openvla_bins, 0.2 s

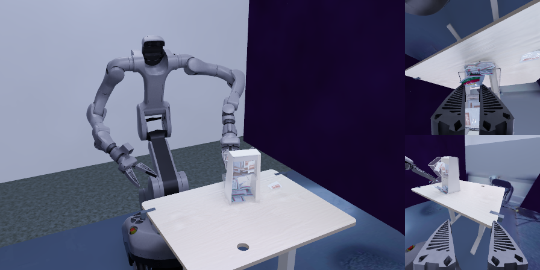R -278 228 1783, 75 60 -27, -53 29 -80, 119. L 148 158 1821, 1 84 -54, 100 0 1, 42. Base. Camera 893, 0 -94 -34

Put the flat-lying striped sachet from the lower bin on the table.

128 128 128 128 128 128 254 125 125 129 126 127 128 81 128 128 128
